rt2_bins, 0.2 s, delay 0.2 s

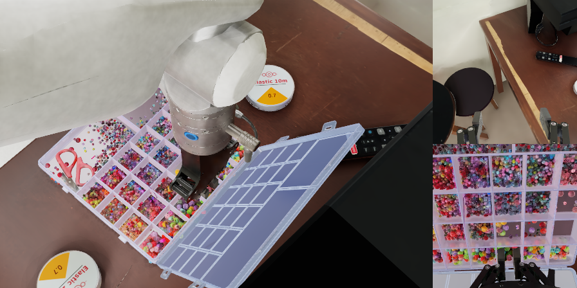R 336 -14 22, 0 0 -100, -6 100 0, 10. L 255 441 285, 75 -29 -59, -37 -93 -1, 71. Camera 491 -169 555, -30 34 -89, 74 67 0

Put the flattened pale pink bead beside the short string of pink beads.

0 127 128 128 128 128 128 219 128 128 128 128 128 128 0
